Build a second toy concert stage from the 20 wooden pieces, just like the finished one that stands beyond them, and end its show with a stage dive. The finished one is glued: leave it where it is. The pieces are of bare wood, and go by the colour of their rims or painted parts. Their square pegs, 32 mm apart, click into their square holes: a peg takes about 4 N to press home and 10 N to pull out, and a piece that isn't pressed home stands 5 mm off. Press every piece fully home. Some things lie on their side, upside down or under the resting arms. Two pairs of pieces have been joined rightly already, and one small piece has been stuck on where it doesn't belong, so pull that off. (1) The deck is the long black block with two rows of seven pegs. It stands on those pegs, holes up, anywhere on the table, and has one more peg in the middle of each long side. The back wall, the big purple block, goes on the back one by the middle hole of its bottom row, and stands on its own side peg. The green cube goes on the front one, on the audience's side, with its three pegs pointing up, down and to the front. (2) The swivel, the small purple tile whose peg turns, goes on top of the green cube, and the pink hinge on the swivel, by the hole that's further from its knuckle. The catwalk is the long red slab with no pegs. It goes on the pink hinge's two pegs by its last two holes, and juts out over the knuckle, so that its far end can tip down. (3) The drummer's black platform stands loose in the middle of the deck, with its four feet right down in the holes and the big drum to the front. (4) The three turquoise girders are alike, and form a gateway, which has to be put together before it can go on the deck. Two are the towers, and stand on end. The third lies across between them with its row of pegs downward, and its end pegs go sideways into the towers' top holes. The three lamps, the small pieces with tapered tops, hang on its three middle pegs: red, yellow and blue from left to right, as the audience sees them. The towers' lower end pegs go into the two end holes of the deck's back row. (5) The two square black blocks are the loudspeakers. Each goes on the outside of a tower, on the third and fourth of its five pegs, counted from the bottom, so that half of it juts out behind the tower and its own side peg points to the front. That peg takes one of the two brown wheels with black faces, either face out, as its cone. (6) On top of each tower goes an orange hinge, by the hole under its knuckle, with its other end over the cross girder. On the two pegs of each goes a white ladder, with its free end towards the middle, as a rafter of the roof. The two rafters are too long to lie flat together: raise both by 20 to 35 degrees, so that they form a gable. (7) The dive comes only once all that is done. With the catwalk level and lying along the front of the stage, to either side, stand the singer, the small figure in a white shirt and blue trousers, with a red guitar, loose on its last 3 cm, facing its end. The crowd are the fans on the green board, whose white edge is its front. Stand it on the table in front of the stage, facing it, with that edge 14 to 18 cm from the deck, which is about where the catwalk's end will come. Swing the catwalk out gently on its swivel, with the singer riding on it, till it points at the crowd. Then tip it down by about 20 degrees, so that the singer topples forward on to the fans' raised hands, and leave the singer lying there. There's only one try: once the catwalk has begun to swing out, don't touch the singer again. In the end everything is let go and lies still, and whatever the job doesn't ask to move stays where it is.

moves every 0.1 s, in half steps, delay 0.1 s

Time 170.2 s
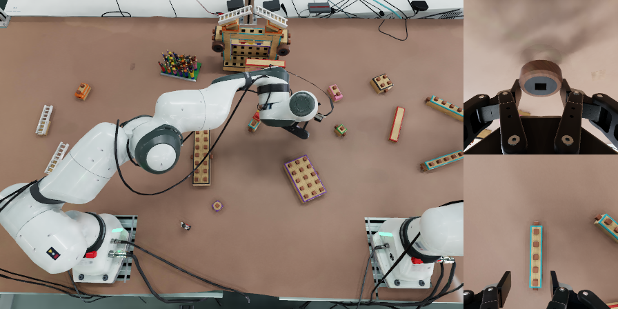C571 R717712391514599492449500414051e652599300 L568753385528588539416503554051e441668318

L490542524506494504490
L488544522506494504490
L488546520506494504490
L486548520506494504490
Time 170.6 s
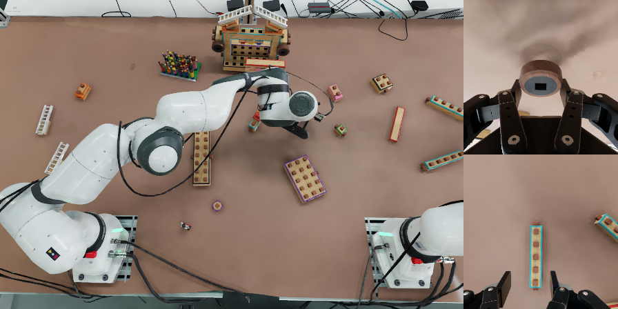C571 R717712391514599492449500414051e652599300 L568754386528587540416503554051e442670317

L486546520506494504490
L486542520506494504490
L486540520506494504490
L488538520504494504490
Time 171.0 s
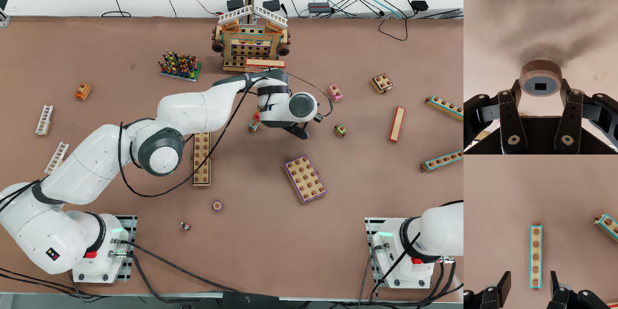C571 R717712391514599492449500414051e652599300 L568755386528587540416502554051e442671317

L488538520504492504490
L488534516504492502490
L490524514502494502490
L494510510502494500490
